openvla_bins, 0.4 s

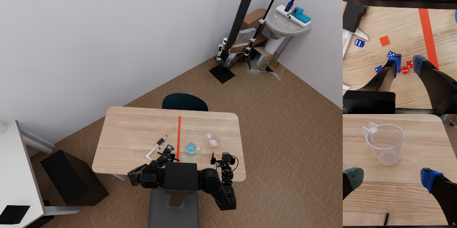R 358 291 1260, 2 -54 84, 100 1 -1, 95. L -11 307 1306, 15 3 99, 94 31 -16, 22. Camera 1347, 0 -47 -88

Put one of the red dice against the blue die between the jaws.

128 128 128 128 128 128 254 131 127 133 127 122 120 58
